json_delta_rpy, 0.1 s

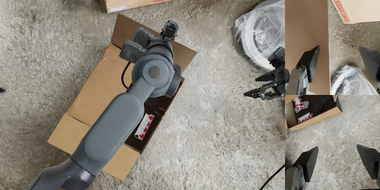R 322 -284 232, 10 53 -84, 60 -71 -38, 62. L 520 -95 182, 58 -26 -77, 63 -47 63, 61. Camera 136 38 1331, 19 -3 -98, -15 -99 0

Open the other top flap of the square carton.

{"right": {"grip": 0.60}, "left": {"position": {"x": 5.7, "y": -5.6, "z": -8.4}, "rotation": {"roll": -0.3, "pitch": 0.1, "yaw": 0.0}, "grip": 0.59}}
